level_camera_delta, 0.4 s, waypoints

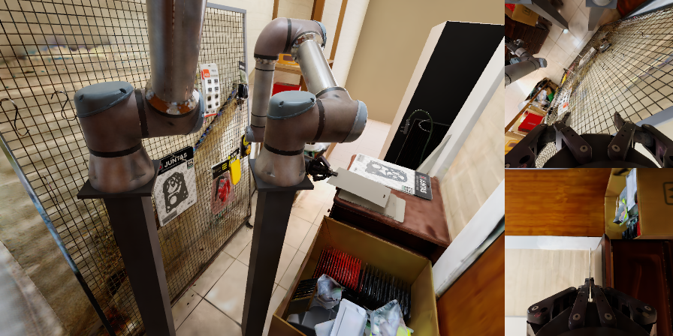R 402 523 838, 81 0 -59, 0 100 0, 5. L -316 -54 898, -12 86 49, -98 -3 -19, 87. Camera 563, 5 53 85, 100 -9 0

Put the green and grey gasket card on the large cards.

R524446544546502476495 L500500500500500500501
